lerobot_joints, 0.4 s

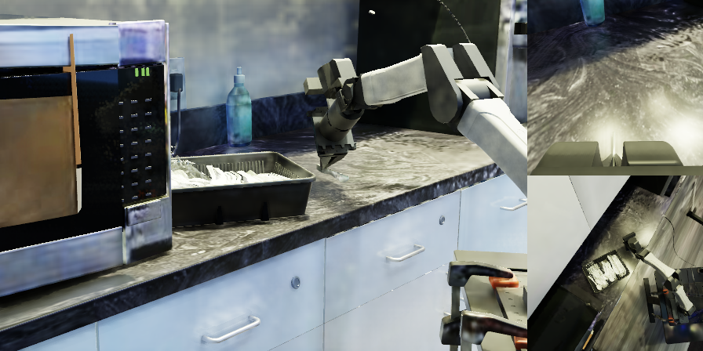R joints -53 150 133 -17 11 6, 558 384 35, 76 33 -55, 41 -91 1, 1. Camera -1020 291 387, 96 13 -23, 14 -99 0
{"j1.pos": -53.1, "j2.pos": 150.2, "j3.pos": 133.0, "j4.pos": -16.8, "j5.pos": 11.1, "j6.pos": 6.4, "grip.pos": 2}

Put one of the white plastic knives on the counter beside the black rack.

{"j1.pos": -53.6, "j2.pos": 151.3, "j3.pos": 131.9, "j4.pos": -14.5, "j5.pos": 9.9, "j6.pos": 5.6, "grip.pos": 30}
